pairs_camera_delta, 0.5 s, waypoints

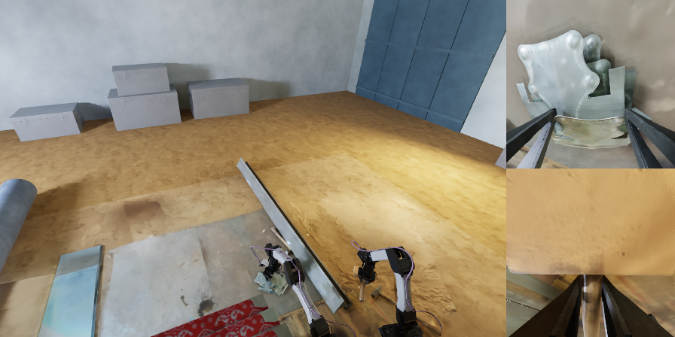R 726 746 1682, -1 87 50, 90 22 -37, 25. L 124 740 1774, -9 87 49, 55 -36 75, 89. Camera 1599, 0 -85 -52

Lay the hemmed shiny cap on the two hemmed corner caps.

R: position x=+0 y=+0 z=+0 rotation rx=-0.1 ry=+0.0 rz=+0.0 grip=-25 | L: position x=+0 y=-2 z=+0 rotation rx=+0.2 ry=+0.0 rz=+0.1 grip=-3
